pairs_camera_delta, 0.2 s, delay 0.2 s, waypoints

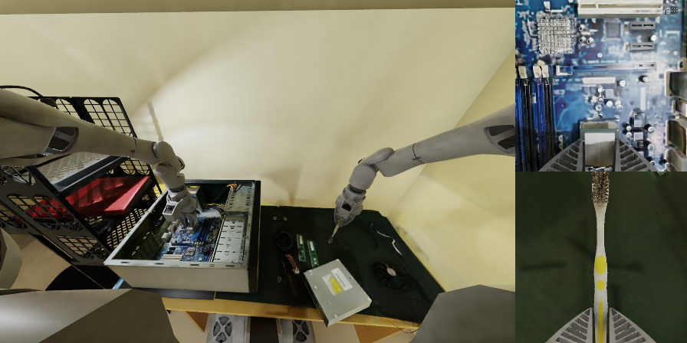R 414 261 729, 5 80 60, -73 -38 56, 11. L -336 266 716, -5 83 56, -100 -7 3, 26. Base. Camera 676, 0 -84 -55

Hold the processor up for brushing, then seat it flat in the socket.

R: position x=-2 y=+6 z=+7 rotation rx=+0.6 ry=-0.7 rz=-0.8 grip=-6 | L: position x=-1 y=+7 z=+6 rotation rx=+0.2 ry=+0.0 rz=+0.0 grip=-3 | base forward=+0 left=+0 turn_left=+0.0
